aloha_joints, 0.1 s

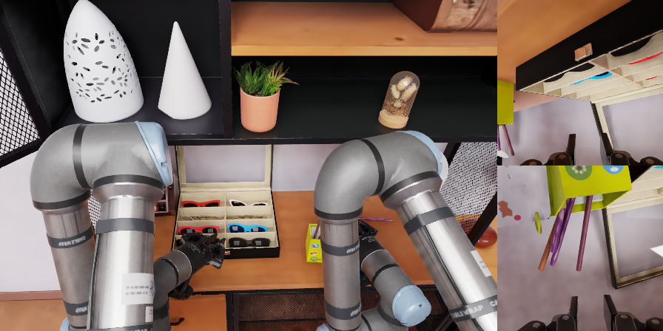R joints -75 -161 -134 108 89 192, 533 -295 204, 96 25 -13, -22 95 21, 27. L joints -86 -153 -138 81 56 204, 497 47 157, 75 -51 -42, 60 80 10, 26. Camera -111 2 947, 76 -4 -65, -4 -100 2
[-1.509, -2.673, -2.408, 1.407, 0.983, 3.563, 0.29, -1.305, -2.816, -2.336, 1.881, 1.557, 3.358, 0.31]

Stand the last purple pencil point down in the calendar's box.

[-1.509, -2.673, -2.407, 1.407, 0.983, 3.563, 0.29, -1.440, -2.675, -2.472, 1.670, 1.616, 3.008, 0.71]
